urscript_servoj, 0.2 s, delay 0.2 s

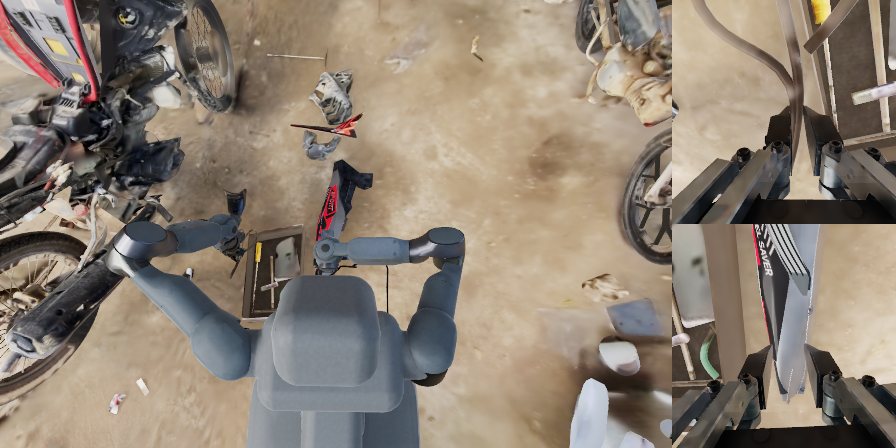R joints 1 69 -68 104 144 -2 75, 338 42 213, 10 8 -99, 0 -100 -8, 28. L joints -38 -39 124 -88 -120 41 -13, 376 409 167, -10 9 -99, -25 -97 -6, 11. Camera -28 -19 1522, 39 1 -92, 1 -100 -1
servoj([0.0242, 1.2036, -1.1953, 1.8106, 2.5198, -0.0271, 1.3007]) # right
rq_move(186) # right
servoj([-0.6635, -0.6785, 2.1592, -1.5320, -2.0968, 0.7145, -0.2226]) # left
rq_move(228) # left

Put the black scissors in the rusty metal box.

rq_move(185) # right
servoj([-0.6252, -0.8142, 2.0790, -1.6731, -2.5563, 0.5354, -0.5299]) # left
rq_move(255) # left
